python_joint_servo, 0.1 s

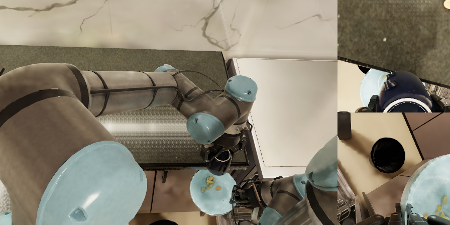R joints 55 -71 151 -163 -70 -18, 343 -221 -73, 5 36 -93, 14 92 36, 8. L joints -129 -113 -103 -59 81 -245, 408 -121 65, -14 -10 -98, 59 -81 0, 74. Camera -3 0 849, 56 9 -82, 29 -95 9
right.servo_j([0.958, -1.246, 2.639, -2.849, -1.222, -0.317])
right.gripper.move(0.008)
left.servo_j([-2.248, -1.966, -1.793, -1.030, 1.411, -4.271])
left.gripper.move(0.074)

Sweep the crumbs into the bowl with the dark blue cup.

right.gripper.move(0.000)
left.servo_j([-2.086, -1.977, -1.753, -1.044, 1.398, -4.318])
left.gripper.move(0.034)
